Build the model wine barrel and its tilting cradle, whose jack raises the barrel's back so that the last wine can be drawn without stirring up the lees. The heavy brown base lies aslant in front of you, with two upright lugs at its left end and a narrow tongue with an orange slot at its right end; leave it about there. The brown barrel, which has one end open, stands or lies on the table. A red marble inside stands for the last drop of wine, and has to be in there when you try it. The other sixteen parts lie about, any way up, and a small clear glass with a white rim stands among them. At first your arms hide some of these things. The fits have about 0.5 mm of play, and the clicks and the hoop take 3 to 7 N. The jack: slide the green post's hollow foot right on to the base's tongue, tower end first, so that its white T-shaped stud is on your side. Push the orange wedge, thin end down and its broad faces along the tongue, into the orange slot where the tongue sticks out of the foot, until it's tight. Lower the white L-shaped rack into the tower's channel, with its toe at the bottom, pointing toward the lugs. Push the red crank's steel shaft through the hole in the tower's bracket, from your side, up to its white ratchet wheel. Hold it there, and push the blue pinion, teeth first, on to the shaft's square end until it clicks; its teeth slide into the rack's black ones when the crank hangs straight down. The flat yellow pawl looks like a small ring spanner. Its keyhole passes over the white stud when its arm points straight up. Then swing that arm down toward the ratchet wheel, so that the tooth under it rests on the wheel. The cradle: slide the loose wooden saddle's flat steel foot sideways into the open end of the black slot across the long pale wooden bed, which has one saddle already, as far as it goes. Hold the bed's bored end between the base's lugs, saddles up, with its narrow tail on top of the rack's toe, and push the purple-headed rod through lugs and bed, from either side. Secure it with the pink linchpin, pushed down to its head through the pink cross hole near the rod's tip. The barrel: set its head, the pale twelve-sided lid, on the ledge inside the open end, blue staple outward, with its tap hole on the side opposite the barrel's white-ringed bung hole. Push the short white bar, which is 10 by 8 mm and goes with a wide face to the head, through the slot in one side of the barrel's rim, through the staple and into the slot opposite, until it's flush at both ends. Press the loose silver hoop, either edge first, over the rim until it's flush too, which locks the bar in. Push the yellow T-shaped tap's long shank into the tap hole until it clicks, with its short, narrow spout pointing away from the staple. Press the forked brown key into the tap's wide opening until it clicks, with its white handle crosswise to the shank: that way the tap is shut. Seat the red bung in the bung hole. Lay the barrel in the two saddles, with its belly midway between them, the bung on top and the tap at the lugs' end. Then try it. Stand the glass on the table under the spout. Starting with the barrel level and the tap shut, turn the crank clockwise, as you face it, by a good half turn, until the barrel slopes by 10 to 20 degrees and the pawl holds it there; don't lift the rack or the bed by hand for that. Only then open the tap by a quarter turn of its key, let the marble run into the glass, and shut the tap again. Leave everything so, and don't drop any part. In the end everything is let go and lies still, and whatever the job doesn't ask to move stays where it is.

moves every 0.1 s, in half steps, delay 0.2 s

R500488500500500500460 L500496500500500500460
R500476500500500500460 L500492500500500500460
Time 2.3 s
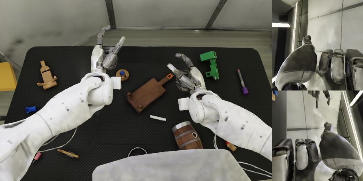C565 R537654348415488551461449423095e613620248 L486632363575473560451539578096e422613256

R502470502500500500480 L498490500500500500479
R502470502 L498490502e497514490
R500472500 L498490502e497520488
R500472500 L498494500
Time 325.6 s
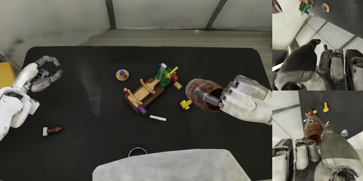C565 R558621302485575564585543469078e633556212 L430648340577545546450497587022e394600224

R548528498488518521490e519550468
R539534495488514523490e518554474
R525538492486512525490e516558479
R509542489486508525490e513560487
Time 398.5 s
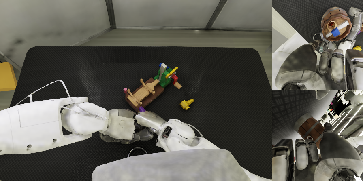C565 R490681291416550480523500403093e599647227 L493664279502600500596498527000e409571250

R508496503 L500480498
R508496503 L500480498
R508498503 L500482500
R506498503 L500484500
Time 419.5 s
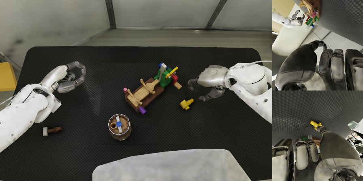C565 R565678326489599492556500417039e622605246 L453658340582549528469498595000e400602236

hold
hold
hold
R498512500500500498494
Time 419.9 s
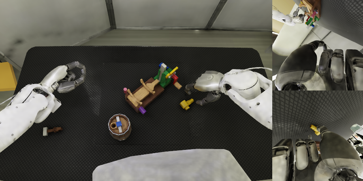C565 R565683326489599492556500417039e620607247 L453658340582549528469498595000e400602236

R496524500500500498494
R496528498
R496526498
R496524498
R496520498
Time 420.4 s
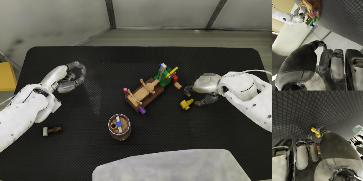C565 R564688325489599492556499417033e619608248 L453658340582549528469498595000e400602236

R496514498502502500495
R496512498502502500495
R498506498500500500491
R496502500500498500493
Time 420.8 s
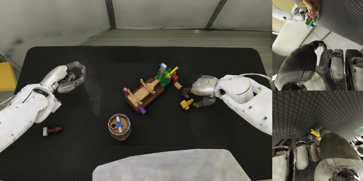C565 R563691325489599493555500417029e618610248 L453658340582549528469498595000e400602236

R496500500500500500491
R496502500500500500494e497490506
R500502498500500500486e499490506
R502500498500500500488
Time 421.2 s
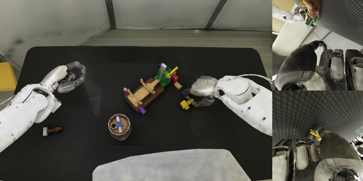C565 R563692325489599493556500417016e618610248 L453658340582549528469498595000e400602236

R502500498500500500489
R500502498500500500490
R500492500500500500490
R500480500
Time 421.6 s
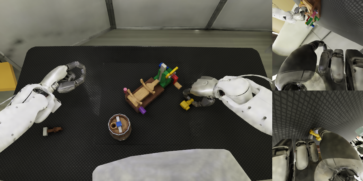C565 R563692325489599493555500417014e619609248 L453658340582549528469498595000e400602236

R500438500
R500402500
R504388502
R504390500
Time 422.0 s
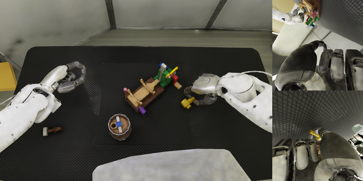C565 R562683324489599492556500417013e621605247 L453658340582549528469498595000e400602236

R502438502
R500484502
hold
hold
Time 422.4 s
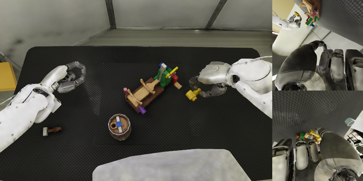C565 R563666325489599493555500417013e625599245 L453658340582549528469498595000e400602236

hold
R496498500e500500502
R482492502499502506490e498498504
R465480505501504512490e497494506
R451472506503506516490e495492508
R439464507502510520490e495490510
